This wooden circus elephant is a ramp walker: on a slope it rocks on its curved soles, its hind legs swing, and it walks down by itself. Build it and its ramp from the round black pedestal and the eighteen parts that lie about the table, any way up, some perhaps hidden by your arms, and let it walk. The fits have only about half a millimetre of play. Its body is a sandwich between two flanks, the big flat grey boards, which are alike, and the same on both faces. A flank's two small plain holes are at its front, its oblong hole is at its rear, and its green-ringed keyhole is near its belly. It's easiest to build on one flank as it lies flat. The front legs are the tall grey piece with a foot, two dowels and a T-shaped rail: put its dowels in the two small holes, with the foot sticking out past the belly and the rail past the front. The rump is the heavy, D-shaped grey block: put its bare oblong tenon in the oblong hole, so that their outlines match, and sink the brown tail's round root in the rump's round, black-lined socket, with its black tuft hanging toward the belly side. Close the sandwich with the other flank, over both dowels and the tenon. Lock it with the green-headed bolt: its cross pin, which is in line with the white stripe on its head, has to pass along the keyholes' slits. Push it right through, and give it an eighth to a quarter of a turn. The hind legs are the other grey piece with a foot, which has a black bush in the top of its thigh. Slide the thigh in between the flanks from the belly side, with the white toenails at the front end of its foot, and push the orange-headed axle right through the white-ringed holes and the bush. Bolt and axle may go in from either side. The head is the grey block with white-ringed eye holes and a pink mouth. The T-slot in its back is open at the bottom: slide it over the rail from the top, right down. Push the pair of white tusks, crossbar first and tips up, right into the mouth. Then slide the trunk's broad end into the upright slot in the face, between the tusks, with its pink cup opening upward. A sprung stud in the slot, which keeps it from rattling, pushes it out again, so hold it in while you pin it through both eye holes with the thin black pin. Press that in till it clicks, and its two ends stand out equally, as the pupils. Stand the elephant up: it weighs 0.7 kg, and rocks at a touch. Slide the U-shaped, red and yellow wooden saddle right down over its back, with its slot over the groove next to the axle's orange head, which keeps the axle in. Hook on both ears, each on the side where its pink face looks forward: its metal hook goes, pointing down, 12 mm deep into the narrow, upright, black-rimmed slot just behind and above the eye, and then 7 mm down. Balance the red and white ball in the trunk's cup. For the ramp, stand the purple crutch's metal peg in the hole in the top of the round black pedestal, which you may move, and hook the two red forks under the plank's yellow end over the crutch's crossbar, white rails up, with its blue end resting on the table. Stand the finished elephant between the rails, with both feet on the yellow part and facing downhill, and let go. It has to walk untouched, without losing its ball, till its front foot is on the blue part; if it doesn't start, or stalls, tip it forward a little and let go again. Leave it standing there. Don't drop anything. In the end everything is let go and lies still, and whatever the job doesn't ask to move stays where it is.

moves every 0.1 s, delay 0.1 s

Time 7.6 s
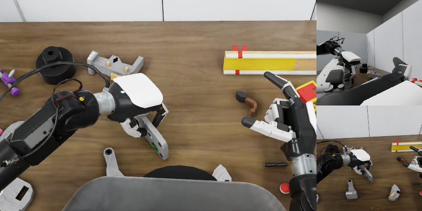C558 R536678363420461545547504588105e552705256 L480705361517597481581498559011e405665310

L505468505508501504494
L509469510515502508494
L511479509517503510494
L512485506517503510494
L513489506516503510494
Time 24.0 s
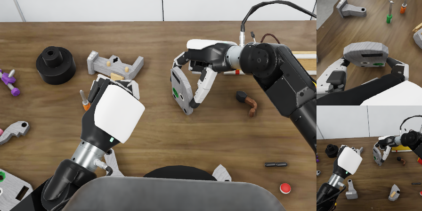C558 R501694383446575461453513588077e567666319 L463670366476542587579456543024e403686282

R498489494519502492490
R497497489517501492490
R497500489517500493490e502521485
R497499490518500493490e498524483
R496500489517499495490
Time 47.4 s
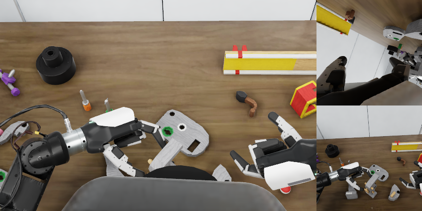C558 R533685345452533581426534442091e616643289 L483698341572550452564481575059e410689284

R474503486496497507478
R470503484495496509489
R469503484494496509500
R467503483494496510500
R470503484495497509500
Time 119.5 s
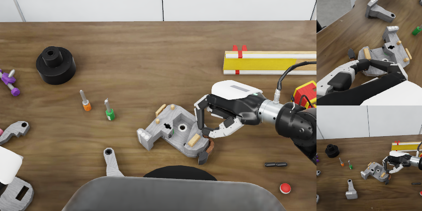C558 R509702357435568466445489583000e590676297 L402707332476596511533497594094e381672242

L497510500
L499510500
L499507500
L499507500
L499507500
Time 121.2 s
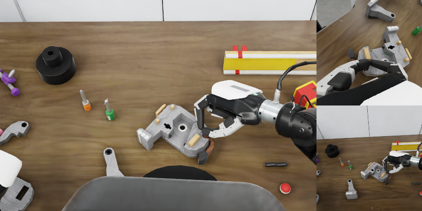C558 R509702357435568466445489583000e590676297 L400712333475596511532498595077e382674241

L501503499
L501503499
L500503499499500499487
L501503499499500499487
L500503500500500500488
L500503500500500500488
L501503500499500499488
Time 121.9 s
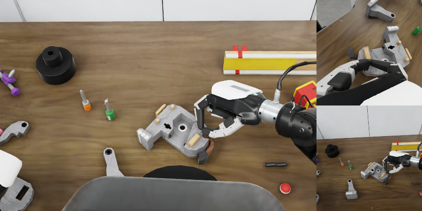C558 R509702357435568466445489583000e590676297 L400712333475596512532497595077e382673242

L501502500
L500503499
L500503499
L500503499
L500503499
L500503499
L500503499
L500503499
L500503499
L500503499
L500503499
L500503499
L500503499
L501488499
L502473500
L516463510500501492490
L528456522503502485490
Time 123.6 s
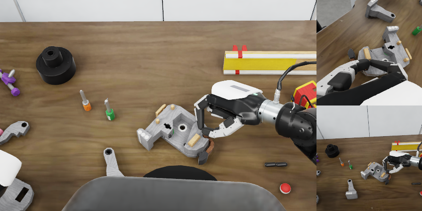C558 R509702357435568466445489583000e590676297 L402709331478597507532501595077e381672244

L532464527504503484490
L530473526503502485490
L525482521502501487490
L526484520501501487490
L528484521501500485490
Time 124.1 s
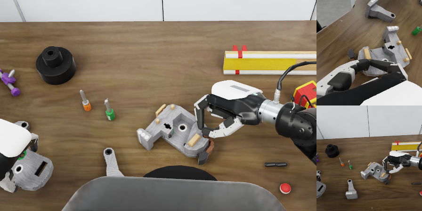C558 R509702357435568466445489583000e590676297 L416698340503600508535491593077e381673255

L527484520501500486490e514515525
L528484521501500486490e517515525
L531484521501501484490
L529484520501501485490
L527483521500500486490
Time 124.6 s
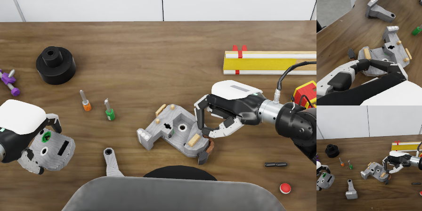C558 R509702357435568466445489583000e590676297 L430692348527596506534485593077e387678266

L529482522500499485490
L529483520500500486490
L530483520499500486490
L530483521499500485490e526511527
L529483520499500485490e528511525
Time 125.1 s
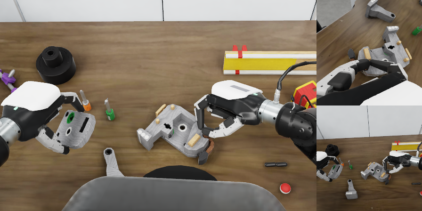C558 R509702357435568466445489583000e590676297 L443687356547588504529480594077e395682277

L531483520499499484490
L531482522498499484490
L530483521498499485490
L530483522498498486490
L530483524497498485490
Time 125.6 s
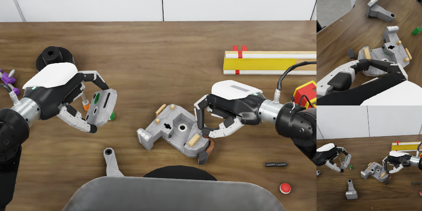C558 R509702357435568466445489583000e590676297 L457681365566575501522479595077e408686287

L530483523497498485490e537505524
L530484524497497486490e541504524
L531486525496497485490
L530487524495497486490
L529489526495496486490
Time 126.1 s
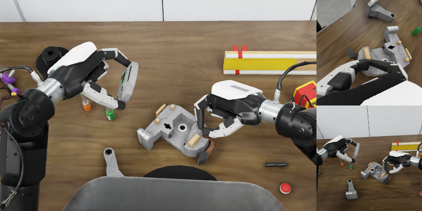C558 R509702357435568466445489583000e590676297 L472676376582557499513484598077e426688297

L529491527495495487490e545497519
L530492527494495487490e549495519
L532494525493496487490
L532497526493495488490
L529500529493493489490
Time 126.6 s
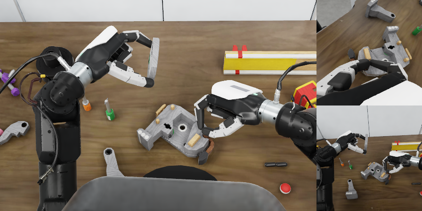C558 R509702357435568466445489583000e590676297 L486675388592540501502493600077e444685304

L519499518495496493490e534491510
L518502517495496494490e533490509
L521505522494494493490
L525510527493492492490
L520506517495496495490
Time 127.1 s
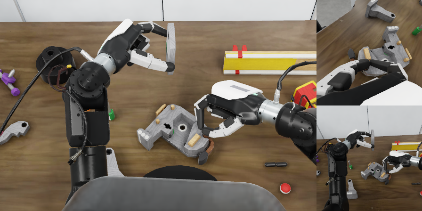C558 R509702357435568466445489583000e590676297 L495680399595532508491504599077e457681308

L516511515495496496490
L513517518495494497490e519489506
L512520518495493497490e519489506
L514515513496495496490
L510512508498498497490
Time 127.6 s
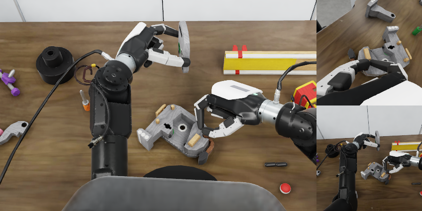C558 R509702357435568466445489583000e590676297 L502690406595529513482514597077e465677310

L504511505
L501509503
L499507502500499499490
L498505503
L498504503
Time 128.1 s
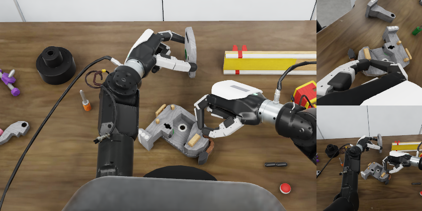C558 R509702357435568466445489583000e590676297 L504695406595529513482515597077e466676311

L498504503
L498504503500498499490
L497503503
L498500502
L498498502
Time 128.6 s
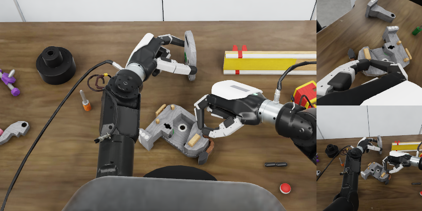C558 R509702357435568466445489583000e590676297 L504699407595529514481515597077e466676311

L498496502
L498496502
L498496502
L498496502
L498497502
L499498501
L499498501
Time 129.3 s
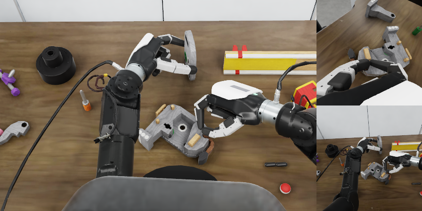C558 R509702357435568466445489583000e590676297 L504698407595528515481515597077e465676311

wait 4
L500503501501501499490
L499506501
L499509501500502500490
L499508500
L500504500
hold
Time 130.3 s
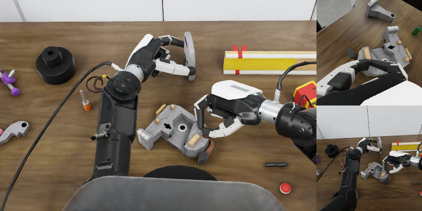C558 R509702357435568466445489583000e590676297 L503700408595527513483514597077e464675312

hold
hold
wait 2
L500501500500500500527
L500501500500500500527
L500500500500500500512
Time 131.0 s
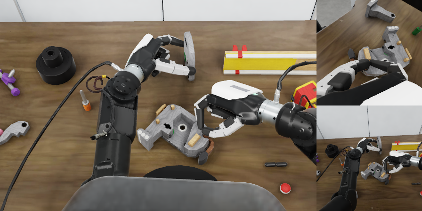C558 R509702357435568466445489583000e590676297 L503700408595527513483514598083e464675312

hold
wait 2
L492499498
L486498497
L487498498
L488501498
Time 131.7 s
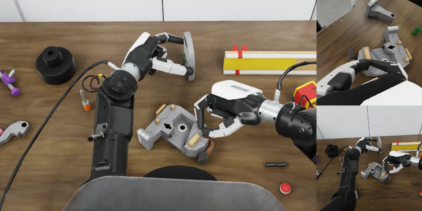C558 R509702357435568466445489583000e590676297 L501698408596527513483513598089e463676312

L490500497
L490500498
L490500498
L491500498
L492500498
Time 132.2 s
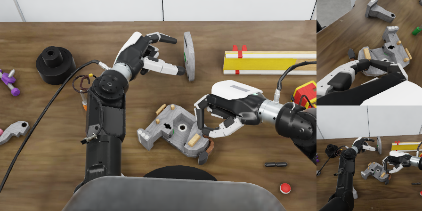C558 R509702357435568466445489583000e590676297 L497697407595527513483513598089e461677312

L492500498
L494501498
L497502498
L499502498
L500502498
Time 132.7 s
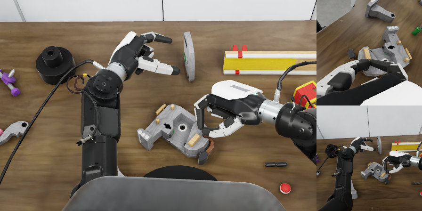C558 R509702357435568466445489583000e590676297 L494697407595527514482513598089e459678311

L500502498
L500502498
L500502499
hold
hold
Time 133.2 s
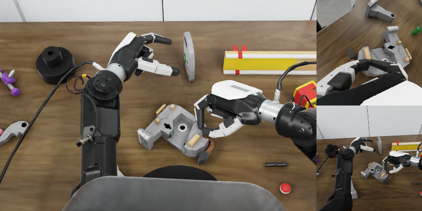C558 R509702357435568466445489583000e590675298 L494697407595527513483514598089e458678311

hold
R500480510505504497540 L486487489500507500500
R500460520509508494540 L472474478500514500500
R499449530512511493540 L458465476501516500500
R497450535512512492540 L454463477502516501500
R496459539509514491540 L456465476501517502500
R496463542506515491540 L457465475501517502500
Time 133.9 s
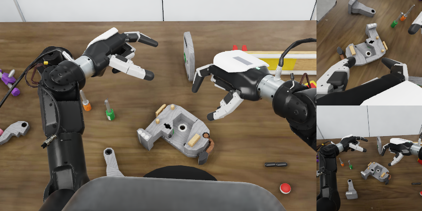C558 R512685373444582490460483590069e586671305 L479683394596525484512516598089e443677313

R490471537500513497527 L462469479502514502500
R487479533496512502513 L468471484502512502500
R493489534495511499505e452497520 L473474485501512501500e451480503
R494494536492510499500 L482487492501507503500
R493498536490507498500 L488501499500501505500
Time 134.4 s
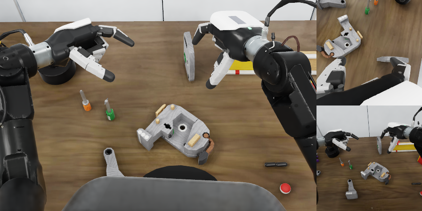C558 R511677388448585499478488597093e565673314 L467670385591524465533513594089e427671316

R496502535489506497500 L497504501
R498509535489505496500e469471523 L500503501e488498497
R498514532488502496500e467471521 L500502501e485497496
R494515525488500498500 L497505501
R495510518491501499500 L498502500
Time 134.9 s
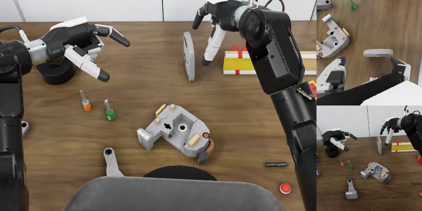C558 R511683404453587484485510598093e552661325 L465670385590527465533514593089e420668316

R496509512495501499500
R495511506 Le485496497
R495513502 Le483494496
R496512501498499500500 L497504500
R497510501
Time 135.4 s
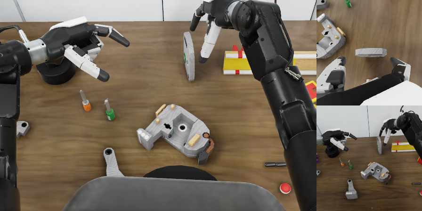C558 R510688408453586481486514598093e547655328 L465671385589528465532514594089e417667315

R497508502
R496506502499500500500e490497501 Le488495498
R496507501e489497501 Le486494497
R494506500498500501500 L498503500
R496504500
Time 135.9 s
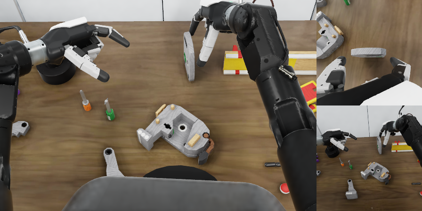C558 R509692408453586478486517598093e544654329 L465671385589528465533514593089e414666315

hold
hold
hold
hold
hold
